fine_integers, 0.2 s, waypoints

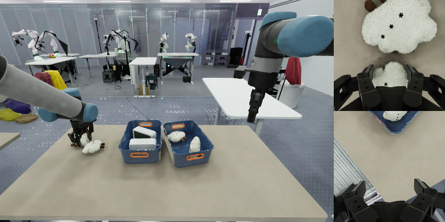R 397 -332 307, 0 0 -100, 85 -53 0, 85. L 621 420 26, 1 0 -100, -91 41 0, 56. Camera -78 -36 558, 90 0 -44, 0 -100 0
39745,-33211,30695,-27426,-15296,-17,8466,62059,41973,2642,-17095,26282,-1,5561

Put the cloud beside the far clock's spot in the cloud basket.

39724,-33211,30646,-27442,-15220,14,8455,61880,41595,6312,-17115,26338,72,3030
